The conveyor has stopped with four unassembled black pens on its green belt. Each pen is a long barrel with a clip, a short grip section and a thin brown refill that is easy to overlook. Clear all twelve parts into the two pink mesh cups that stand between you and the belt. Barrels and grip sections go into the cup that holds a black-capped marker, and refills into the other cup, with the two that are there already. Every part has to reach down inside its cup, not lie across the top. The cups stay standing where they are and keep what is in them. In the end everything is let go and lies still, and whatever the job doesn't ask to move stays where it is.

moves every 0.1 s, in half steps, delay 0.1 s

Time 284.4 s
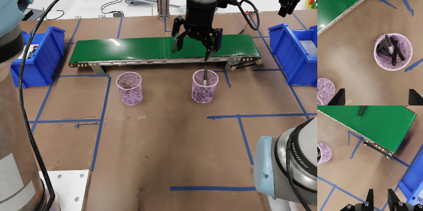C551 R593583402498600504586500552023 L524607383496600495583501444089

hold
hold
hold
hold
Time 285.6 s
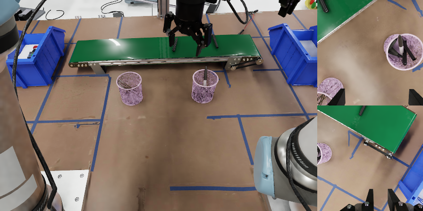C551 R593583402498600504586500552023 L515605389497600495583500445089

L277444586504494494500
L241438580504494494500
L287450560504496496500
L250444550506494494500
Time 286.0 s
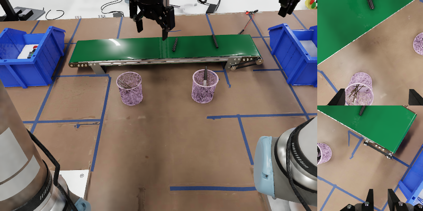C551 R593583402498600504586500552023 L489598400499600497584499447089

L226442535506494494500
L278454520506494496500
L258450506506494496500
L254452488508494498500
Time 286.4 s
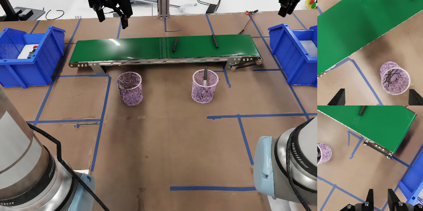C551 R593583402498600504586500552023 L459592405502600499586498448089

L248452472508494498500
L304464472506496500500
L324468464506496500500
L356474463506496500500
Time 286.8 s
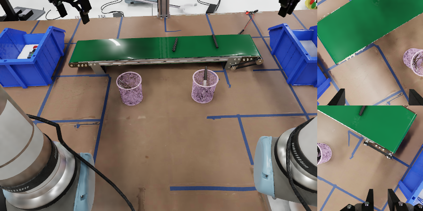C551 R593583402498600504586500552023 L431586404503600502587499450089

L386480467
L422486475
L452492482
L474496490
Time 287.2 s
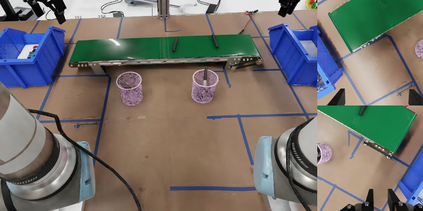C551 R593583402498600504586500552023 L417584400503600504587500451089

L488498494
L494498496
L498498498
hold
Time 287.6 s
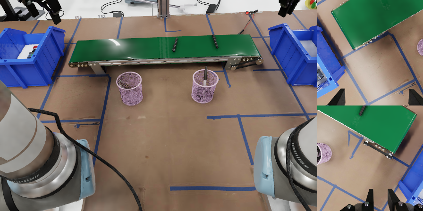C551 R593583402498600504586500552023 L415583399503600505587500452089

R498502504
R494510516502504498500
R484524534506508494500
R473540558510514490500
R455556580514520486500
R435572601520524482500
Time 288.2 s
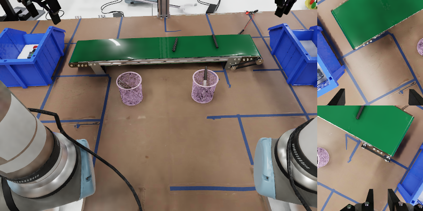C551 R592586406500600506587497549023 L414583399503600504588500452089

R413586615526530482500
R389596623532534482500
R365604625538538484500
R341610622544542488500
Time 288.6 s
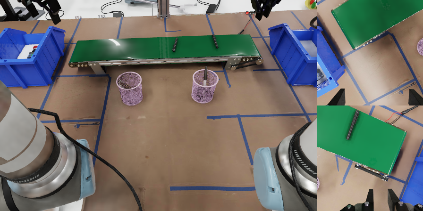C551 R582595419509598516592486538023 L415583399503600504588500452089

R319612610550544494500
R301612592554544499500
R289610570558544507500
R282606548560542513500
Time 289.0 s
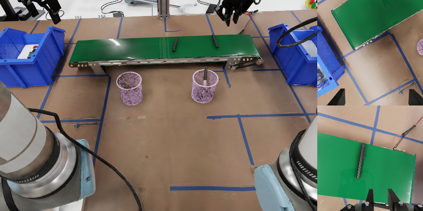C551 R562608433517593532596476517023 L415583399503600505588500452089

R282600524558540519500
R290592504556538525500
R306582486552534528500
R326572472546530530500
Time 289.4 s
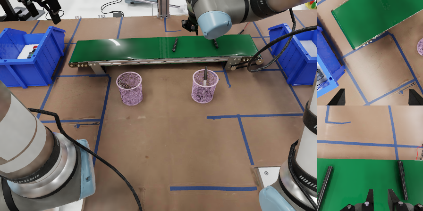C551 R536620438519584551598481495023 L415583399503600505588500452089

R352560465540524528500
R382548463532520526500
R414536471522514520500
R446524479514508512500
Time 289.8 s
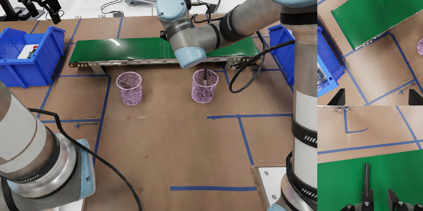C551 R518627435516576563598495482023 L415583399503600505588500452089

R470516486508504508500
R484510492
R492506496
R496504498
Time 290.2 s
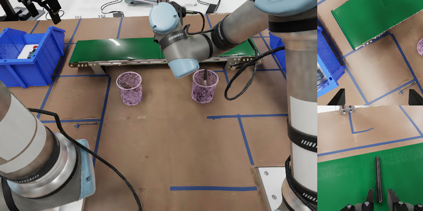C551 R513629433514573567598500479023 L415583399503600505588500452089

hold
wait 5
R502510506
R504520512
R504524514
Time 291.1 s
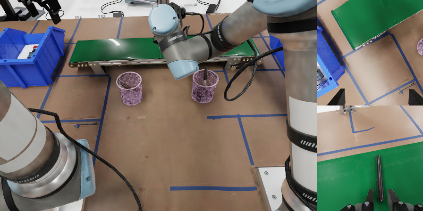C551 R512631433514573567598500479023 L415583399503600505588500452088

R504526516
R504526516
R502520512
R502512510
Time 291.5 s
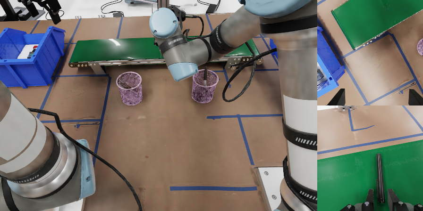C551 R513634434514573567598500479023 L415583399503600505588500452088

R502506508500498500478
R502502506500498500478
R502502504500498500478
hold
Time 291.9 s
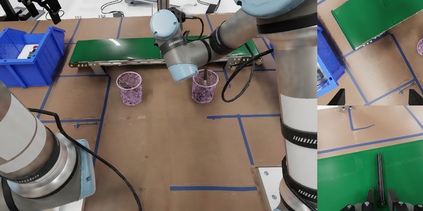C551 R513635435514573567598500480013 L415583399503600505588500452088

R500488502500500500488
R500472500500500500488
R510440480482502502488
R518406462468502506490
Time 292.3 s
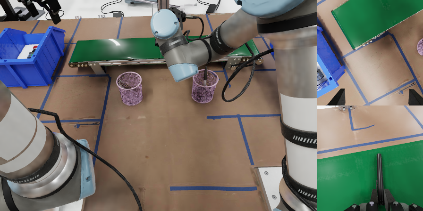C551 R513634435514574566598500480012 L415583399503600505588500452088

R533384430452504510490
R547372402442504515490
R559372375438504515490
R549402396452504512490
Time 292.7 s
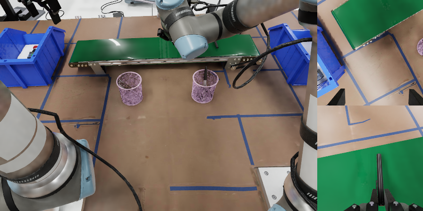C551 R516623428511584552598500479012 L415583399503600505588500452088

R551404386450504512490
R553410383448504512490
R557406375442504515490
R545424402454504510490
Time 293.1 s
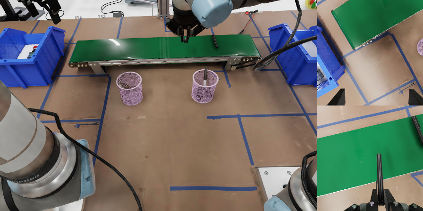C551 R523611415507594532598500478012 L415583399503600505588500452088

R531444430468502508490
R518464460482502504490
R510480480492500502490
R504488490
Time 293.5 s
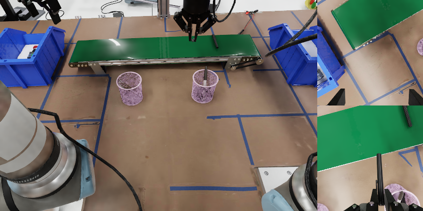C551 R527605405504599516597500477012 L415583399503600505588500452088

R502492496
R500494498
R500496500
hold
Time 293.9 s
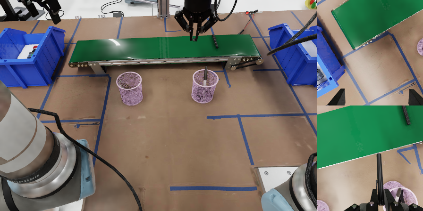C551 R527603404504599515597500477012 L415583399503600505588500452088

hold
R530512450488500502490
R579532351464502508490
R598544295452504510490
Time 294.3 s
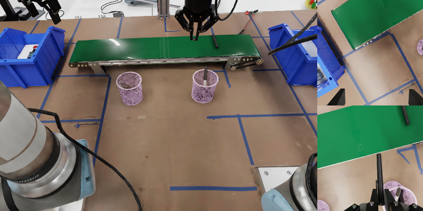C551 R528603402504599514597500477012 L415583399503600505588500452088

R584540317458504510490
R557530367470502508490
R531518422482502506490
R514510460490500502490
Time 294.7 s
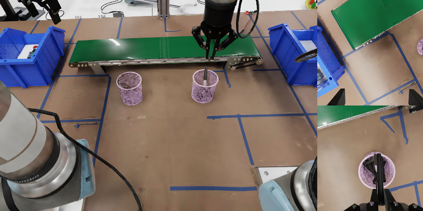C551 R538607382500600498597500476012 L415583399503600505588500452088

R506506480
R504504490
R502504496
hold
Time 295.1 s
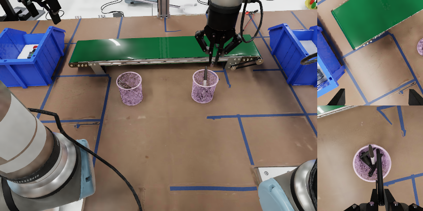C551 R540608378499600495597500476012 L415583399503600505588500452088

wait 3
R498512504
R498524504498500502490
R498534506
R498542504496500502490
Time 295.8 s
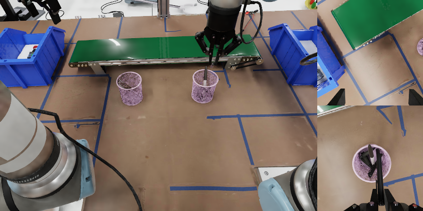C551 R540609378499600494597500476012 L415583399503600505588500452088

R498536504
R500538506490500502490
R502538508484500504490
R502540512478500506490
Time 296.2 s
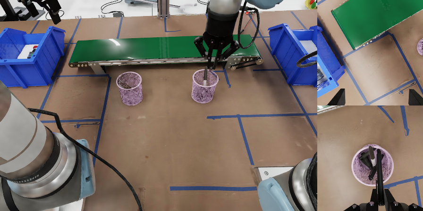C551 R540614379498600492597500476012 L415583399503600505588500452088

R502538514476500506490
R502540514474500506490
R504542514474500506490
R504542514474500506490
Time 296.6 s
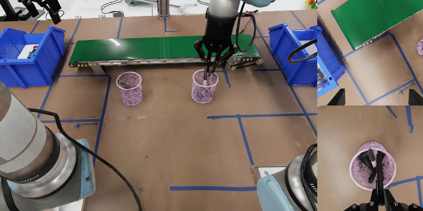C551 R540619380496598483597500476012 L415583399503600505588500452088

R504540514478502506490
R502540510484502504490
R500542506490500502490
R500542504494500502490
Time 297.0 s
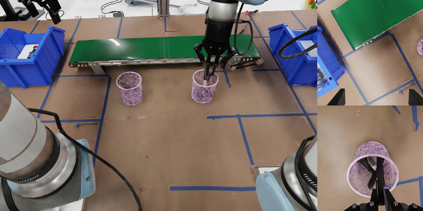C551 R540624382494596473597500476012 L415583399503600505588500452088

R500532502496500502514
R500524502498500502507
R500512500500500500507
R500506500500500500507
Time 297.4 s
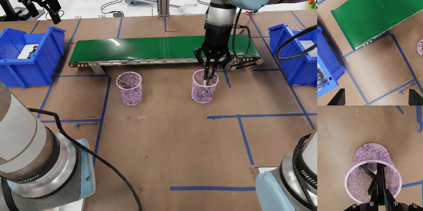C551 R540628382493596472597500476013 L415583399503600505588500452088

R500484500
R500466500
R502454508516496498500
R504446518534492496500
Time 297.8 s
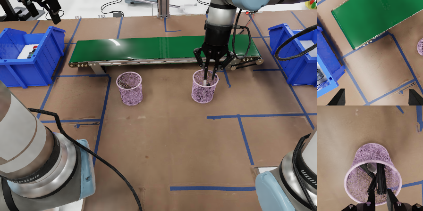C551 R541627382493596472597500476019 L415583399503600505588500452088

R510446534548490496500
R514448546558486493500
R519450556564486493500
R519452562566486493500
